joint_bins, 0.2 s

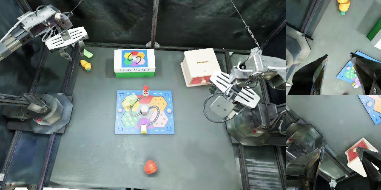R joints 0 -25 15 0 99 -52, 4 -250 281, 0 0 -100, 59 80 1, 59. L joints 55 -21 22 -1 88 -70, 192 320 224, 0 0 -100, 56 -83 0, 40. Camera -271 19 890, 41 1 -91, 5 -100 1

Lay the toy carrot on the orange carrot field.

128 128 128 128 128 128 255 135 136 138 128 110 136 193
